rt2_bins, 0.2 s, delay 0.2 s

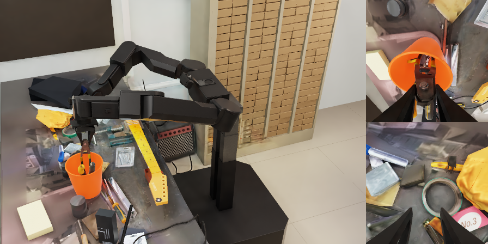R 709 -207 76, 62 17 -76, 26 -97 0, 39. L 704 170 219, 10 19 -98, -99 -4 -11, 28. Base. Camera 768 1610 1267, -26 -78 -56, -95 32 0

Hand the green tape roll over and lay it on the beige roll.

0 128 128 128 128 128 128 156 128 126 125 129 128 127 255 128 128 128
